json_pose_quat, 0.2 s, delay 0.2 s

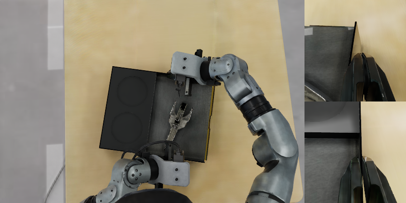R 361 -65 74, 18 71 -68, 97 -24 1, 2. L 133 -73 67, 0 -76 -64, -98 13 -15, 0. Camera 149 5 859, 19 -2 -98, -10 -99 0
{"right": {"position": [0.361, -0.065, 0.074], "rotation": [0.242, -0.719, -0.568, -0.319], "gripper": 0.002}, "left": {"position": [0.133, -0.073, 0.067], "rotation": [0.267, 0.573, -0.703, 0.326], "gripper": 0.000}}

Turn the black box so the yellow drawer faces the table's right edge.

{"right": {"position": [0.350, -0.049, 0.075], "rotation": [0.273, -0.689, -0.598, -0.304], "gripper": 0.000}, "left": {"position": [0.140, -0.076, 0.068], "rotation": [0.254, 0.572, -0.705, 0.333]}}
